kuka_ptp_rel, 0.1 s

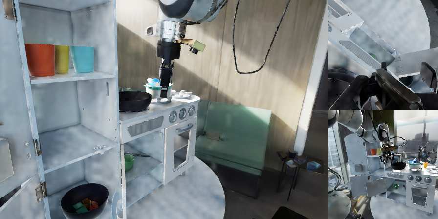R joints 7 -10 -2 -120 -1 117 -43, 534 40 550, 11 -1 -99, -73 68 -9, 55. Camera 46 472 672, 72 -64 -27, -66 -75 4

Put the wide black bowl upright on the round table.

PTP_REL {A1 0.20, A2 2.67, A3 0.15, A4 3.74, A5 -0.38, A6 0.20, A7 -5.16}
GRIP(55.4)
